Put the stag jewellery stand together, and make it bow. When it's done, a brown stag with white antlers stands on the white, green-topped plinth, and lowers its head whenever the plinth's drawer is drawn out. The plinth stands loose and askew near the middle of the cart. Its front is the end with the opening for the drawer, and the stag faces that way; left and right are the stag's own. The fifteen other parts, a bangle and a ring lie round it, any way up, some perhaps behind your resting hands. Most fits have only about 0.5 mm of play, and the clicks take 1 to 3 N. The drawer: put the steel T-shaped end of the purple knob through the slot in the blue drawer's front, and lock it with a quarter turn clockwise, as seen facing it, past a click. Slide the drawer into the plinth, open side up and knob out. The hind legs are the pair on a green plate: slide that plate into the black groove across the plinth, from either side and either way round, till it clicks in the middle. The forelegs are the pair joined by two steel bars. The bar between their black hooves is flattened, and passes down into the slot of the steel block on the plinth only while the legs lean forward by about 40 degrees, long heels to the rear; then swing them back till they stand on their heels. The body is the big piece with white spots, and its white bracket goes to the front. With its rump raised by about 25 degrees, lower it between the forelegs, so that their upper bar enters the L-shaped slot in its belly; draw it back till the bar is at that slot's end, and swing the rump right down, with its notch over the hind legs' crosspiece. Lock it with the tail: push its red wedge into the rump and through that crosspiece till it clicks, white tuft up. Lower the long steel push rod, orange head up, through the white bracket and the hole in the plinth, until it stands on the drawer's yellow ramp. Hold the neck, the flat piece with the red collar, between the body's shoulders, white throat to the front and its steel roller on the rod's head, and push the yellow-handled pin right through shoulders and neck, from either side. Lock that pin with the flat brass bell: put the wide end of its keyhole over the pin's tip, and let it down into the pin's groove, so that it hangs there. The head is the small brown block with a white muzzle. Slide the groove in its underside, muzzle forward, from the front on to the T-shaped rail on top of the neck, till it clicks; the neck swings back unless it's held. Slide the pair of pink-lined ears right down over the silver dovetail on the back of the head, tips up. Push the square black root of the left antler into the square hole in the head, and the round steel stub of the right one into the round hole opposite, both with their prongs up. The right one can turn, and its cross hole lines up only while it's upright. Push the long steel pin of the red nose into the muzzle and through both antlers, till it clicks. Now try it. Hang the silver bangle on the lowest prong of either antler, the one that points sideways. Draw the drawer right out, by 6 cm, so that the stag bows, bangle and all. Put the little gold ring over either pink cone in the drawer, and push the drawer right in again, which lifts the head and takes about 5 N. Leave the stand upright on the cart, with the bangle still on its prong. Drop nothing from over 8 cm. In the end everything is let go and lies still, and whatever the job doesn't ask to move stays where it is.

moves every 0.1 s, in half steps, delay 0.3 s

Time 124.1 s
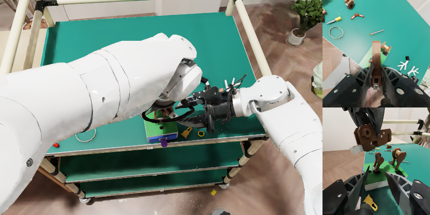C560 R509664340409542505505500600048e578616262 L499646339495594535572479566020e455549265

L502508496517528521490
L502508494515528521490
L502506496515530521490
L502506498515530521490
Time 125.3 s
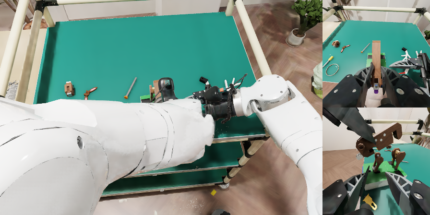C560 R509664341409542505506500600048e579615263 L499649339489575565599500517020e470541259

hold
hold
hold
L500504502
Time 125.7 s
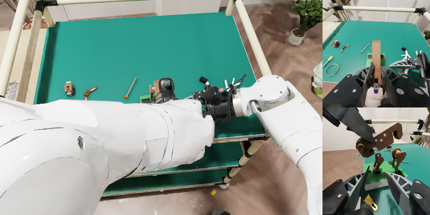C560 R509664340409542505506500600048e579614263 L500649339489575565599500517020e470542259

L498508504
L498512504
L500512504498498500490
L500508502e514504499
Le512500497
hold
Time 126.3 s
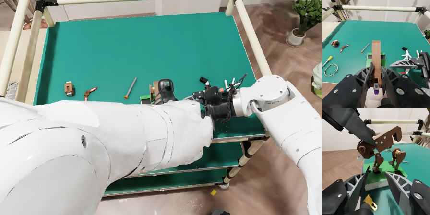C560 R509664340409542505506500600048e579614263 L499650339489575565599500517020e471542259

hold
hold
hold
L500500502
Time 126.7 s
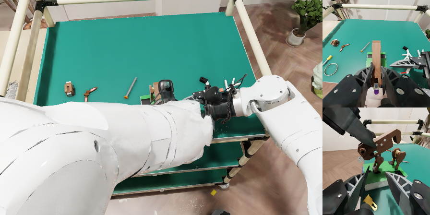C560 R509664340409542505506500600048e579614263 L499651339489576564598500517020e472543259

hold
L500500502
L500504504
L500508504
L500512504
L500512504
L500512506
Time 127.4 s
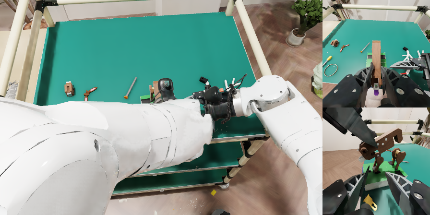C560 R509664340409542505506500600048e579614263 L499651340488576564598500518020e472543259

L500514506
L500510504
L500504500
hold
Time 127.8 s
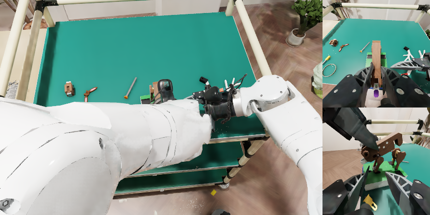C560 R509664340409542505506500600048e579614263 L499653341488576564598500518020e472545260

hold
L500506502
L500512506
L500514506
L500514506
L500508506
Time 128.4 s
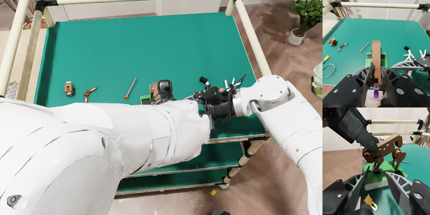C560 R509664340409542505506500600048e579614263 L499655341488576564598500518020e473546261

L500504508
L499498510
L499496510
L499494510
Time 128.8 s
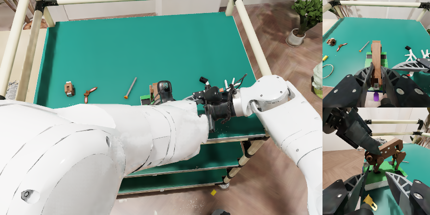C560 R509664340409542505506500600048e579614263 L499657343488576564598500518020e473548262

L497494512
L498496508e508500496
L500498504e508498496
hold
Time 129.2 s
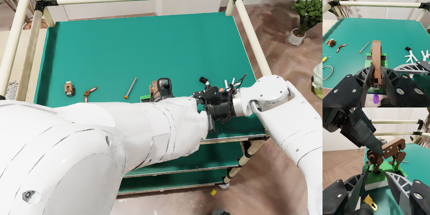C560 R509664340409542505506500600048e579614263 L499656344488576564598500517020e473548262

hold
hold
L500498504
L498498504
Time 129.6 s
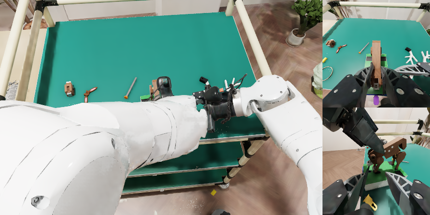C560 R509664340409542505506500600048e579614263 L498656345489576564598500517020e474548262

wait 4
L500500502490500499490
L500502504478500497490
L498500506476498495490
L500500506476498495490
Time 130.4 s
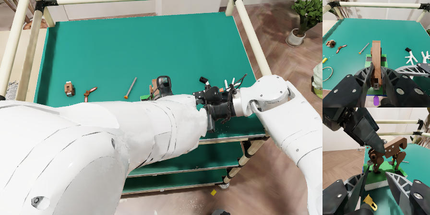C560 R509664340409542505506500600048e579614263 L498656345489577563599501517020e473549262

L502502506476498495490
L500502506476498493490
L500504506476498493490
L500504506474498495490
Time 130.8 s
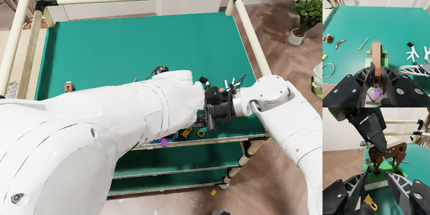C560 R509664340409542505506500600048e579614263 L498656346490587549599501517020e471550264

L502504506474500495490
L500504508476498495490
L500504506486498495490
L502502504
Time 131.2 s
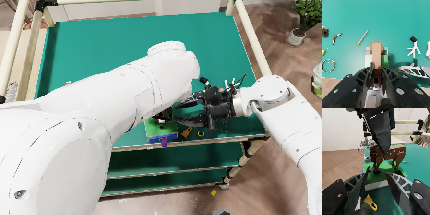C560 R509664340409542505506500600048e579614263 L498657346493595531599501517020e469556266

hold
hold
hold
L502500498500500500514
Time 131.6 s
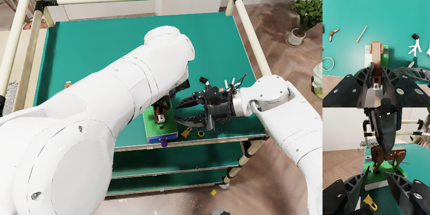C560 R509664340409542505506500600048e579614263 L498657347495597523598500518020e468562268

L502500498500500500513
L500502498500500500511
L500502500
hold
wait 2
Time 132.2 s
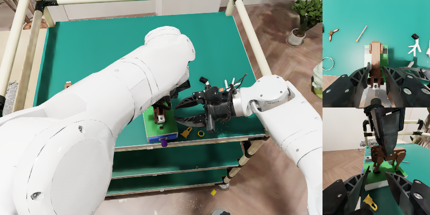C560 R509664340409542505506500600048e579614263 L498657347496597523598500518032e468563268

R508496500503496484494 L498482502506500500500
R516494501504492470494 L498462506510502499500
R520488505506490464500 L496458506522504495500
R524494505506490464500 L492470502534502494500
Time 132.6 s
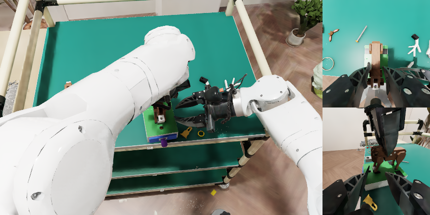C560 R510664340410544505505500600047e580614263 L498657347496597524598500518032e468561268

R528496508504490464500 L485480485534504494500
R532500510504490464500 L481480483534504494500
R531504514506490464500 L473482483534504494500
R531508514504492464500 L471484480532504494500e504452470
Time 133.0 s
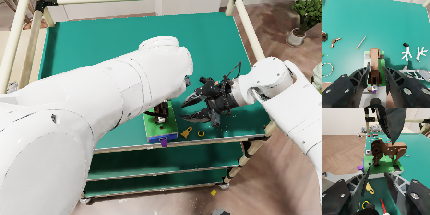C560 R515664341424565501498496600043e582607265 L498650348500590543599493515032e465549264

R531512512504492464500 L459486476532504494500e509458472
R533512514504492464500 L449486473534504496500
R529514512504492468500 L440494465528504496500
R523512511504494472500 L432496460524504495500
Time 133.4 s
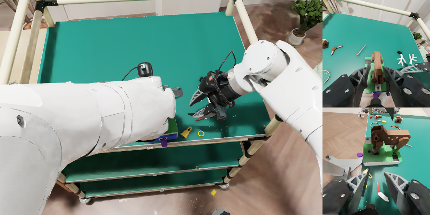C560 R522665343444583499490494599043e580601269 L494646346507576565598483509032e462539259

R520512507501496476500 L440498467518502495500e500490492
R518510507501494478500e481476513 L440502467510506499500e515490489
R516512507503494476500e481476513 L434500468508510506500
R522514507504494472500 L426500466508508506500
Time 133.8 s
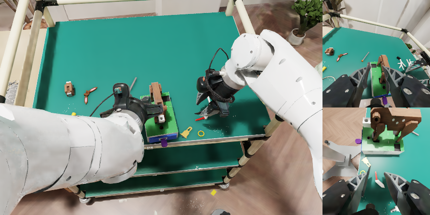C560 R527668346464593499483494598043e576596272 L483644340513560579597477502032e459535257

R514514505503494474500 L430504464502508506500e506494494
R510514505503494476500 L428508464498508508500e520494493
R510514505503494476500 L428504468497510512500
R506510502501496480500 L428506468499508512500
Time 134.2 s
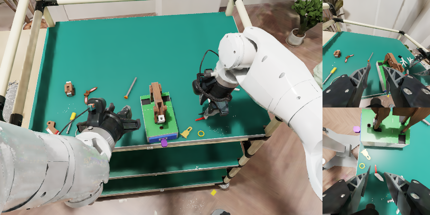C560 R531671347480598500478496597043e571593275 L471644333518555581597479493032e458533256

R504508500501498486500 L432504470501506510500e516510505
R504506500501500490500 L441508471501504510500e524516509
R502504500500500492500 L453508477501504510500
Re494486504 L463508482502504508500
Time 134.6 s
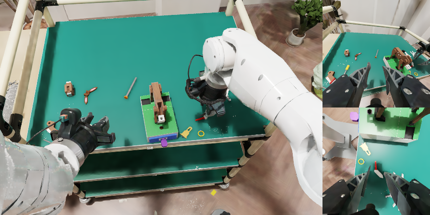C560 R532673347495600501474498596043e566592276 L458645327520557580598485486032e460533255

Re498486504 L469506484501506510500e520518509
R510500505 L475506487500504508500e528518508
L479506489500504508500
L480504491502504506500
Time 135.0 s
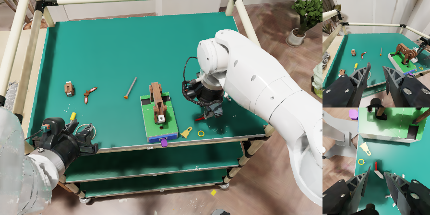C560 R532674347498600501473499596043e564591277 L449646322519557580598492482032e462535257

L484504491502504506500
L484504491500502506500e514514507
L484504493500502506500e516514505
L486504493
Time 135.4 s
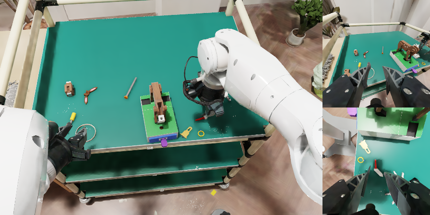C560 R533674348500600502473498596043e564590277 L446647321519557580598497479032e465538258

L492502496
Re502490502 L496500498
Re502490502
R504496502
